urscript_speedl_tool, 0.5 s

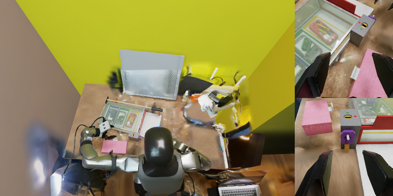R -21 1081 325, -89 37 25, 27 1 96, 41. L -227 1019 358, 72 64 27, 35 0 -94, 60. Camera 1156, -2 87 50, 100 2 0

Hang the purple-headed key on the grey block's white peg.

speedl(in_tool([0.000, 0.001, -0.009, 0.00, 0.00, 0.00]), a=5) # right
rq_move(125) # right
speedl(in_tool([0.000, 0.000, 0.000, 0.00, 0.00, 0.00]), a=5) # left
rq_move(69) # left
